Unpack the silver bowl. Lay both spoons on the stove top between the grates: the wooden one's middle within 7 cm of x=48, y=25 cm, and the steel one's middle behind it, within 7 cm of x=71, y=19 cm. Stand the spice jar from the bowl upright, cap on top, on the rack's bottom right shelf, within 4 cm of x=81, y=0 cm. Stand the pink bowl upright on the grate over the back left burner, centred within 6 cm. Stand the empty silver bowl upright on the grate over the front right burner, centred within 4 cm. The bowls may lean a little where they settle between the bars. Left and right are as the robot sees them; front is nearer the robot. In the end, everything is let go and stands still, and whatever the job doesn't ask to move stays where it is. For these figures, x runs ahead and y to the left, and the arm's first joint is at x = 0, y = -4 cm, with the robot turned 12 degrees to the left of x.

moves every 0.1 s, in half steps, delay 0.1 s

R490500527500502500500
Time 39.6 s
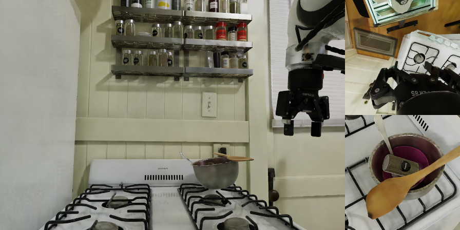C495 R579503386494600506407496462087e640436276

R479502551498506500500
R469502575498508498500
R464500592497510497500
R464498601495512497500
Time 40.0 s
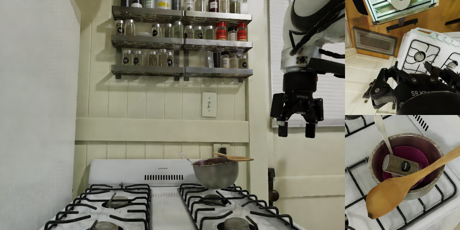C495 R576504392494600507407496464087e637432281

R463498605495512497500
R465496607495514497460
R463496607495514497460
R463496607495514497460
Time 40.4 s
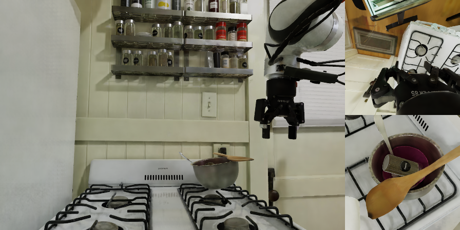C495 R572505403495600506405497468079e630426293

R461496606495512497461
R461496606496512499471
R461496606496514499481
R461494606496514499490
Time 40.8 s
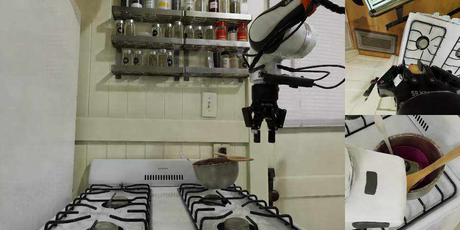C495 R566505418497600504404498473036e621422308

R459494604496514499500
R459494604496514499500
R459496604494514499500
R460496602494512501500
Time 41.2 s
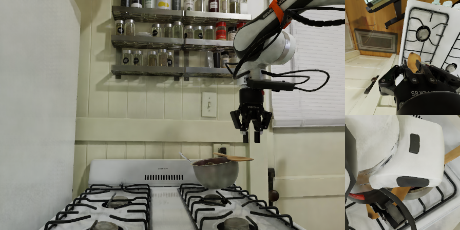C495 R562506429498600504403499477035e615421319

R460496600492512500500
R470494571492510500500
R472492565492510498500
R475490560494510499500
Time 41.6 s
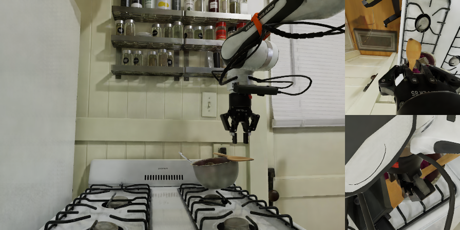C495 R557507443499600503402499481035e608423332

R476488556494510501500
R481490543494508501500
R484492537494508501500
R487492532494508501500
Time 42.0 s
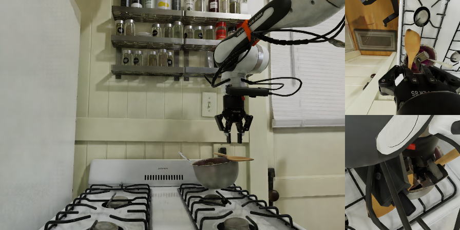C495 R554507449500600502401500483035e604425339

R487490530494508501500
R488490528494506501500
R488490526496506501500
R489490524496506501500
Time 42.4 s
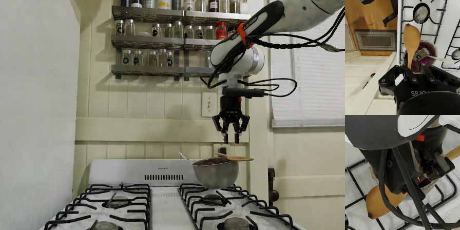C495 R553507453500600502401500485035e602427342

R489490522496506501500
R489490520496506501500
R493490515496506501500
R494490509496506501500
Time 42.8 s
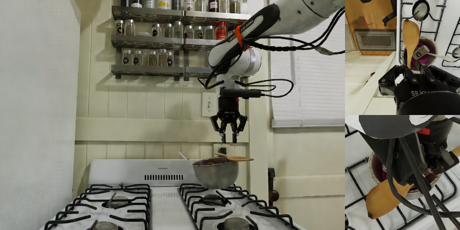C495 R551507456500600502401500486035e601428345

R497490505494504501500
R497490503495504503500
R498490502495504503500
R498490502495504503500
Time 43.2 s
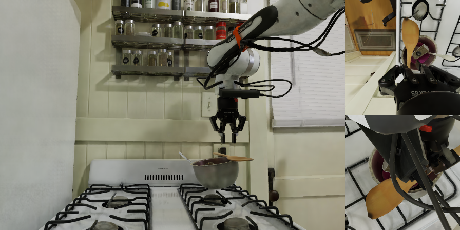C495 R551507456500600501401500486035e600428346

R500492502
R499496504
hold
hold
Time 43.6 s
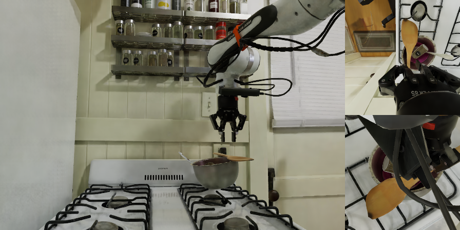C495 R551506457499600500401499488035e600429347

hold
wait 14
R499518496500496500500
R499538496500492500500
R499554496500492500500
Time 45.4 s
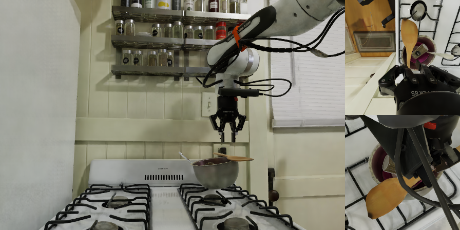C495 R551506457499600499401499488035e600429347

R496564499502490500500
R493560503504490501500
R493552503504492501500
R495544505504492501500
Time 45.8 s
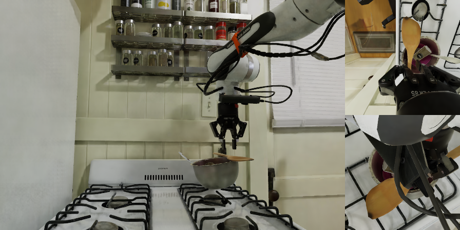C495 R551514456500600498401500486035e600429348

R495536505504492501500
R495534505504492501500
R495532505504494501500
R495532505504494501500
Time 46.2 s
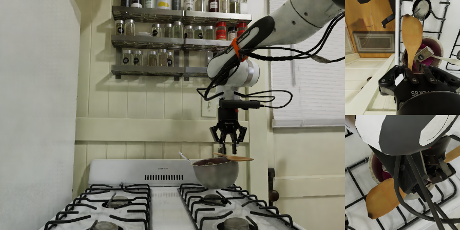C495 R551517455500600498401500486035e599430348

R494526507504494501500
R494520507504494501500
R494516507504494501500
R494514507506494501500
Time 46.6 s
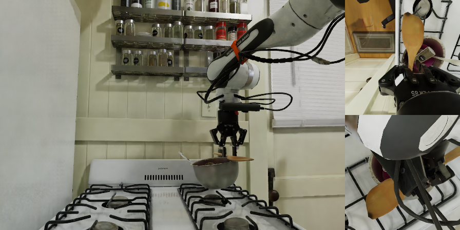C495 R551519455500600497401500486035e599430349

R492514507506494501491
R491512502504494501491
R496508499502496500493
hold
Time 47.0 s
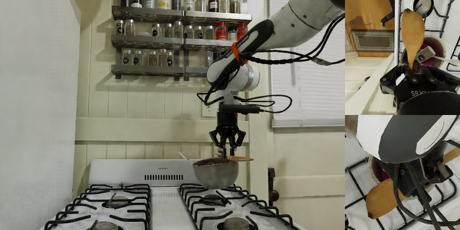C495 R550521456499600499401499484026e599430349

R500500502500498500474
R500500502500498500474
R500500502500498500474
R502500502500500500480
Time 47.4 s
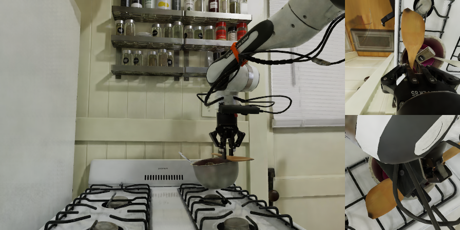C495 R550521456499600499401499484021e599430349

R500500502500500500480
R500500502500500500480
R493460492508500500490
R487420485514502501490
R472414461522502503490
